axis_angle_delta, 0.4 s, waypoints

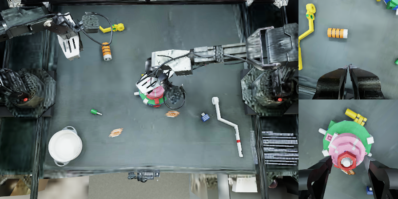R 13 -25 109, -1 -1 -100, 60 -80 1, 58. L 126 242 174, 6 -19 -98, -96 -27 -1, 0. Camera -264 -1 990, 24 0 -97, -1 -100 0

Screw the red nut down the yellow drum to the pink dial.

right position: -0.2 0.2 0.8; rotation: 0.86 0.09 0.51 1.2; gripper: 5.8
left position: 0.0 0.0 0.0; rotation: -0.47 -0.09 0.88 0.1
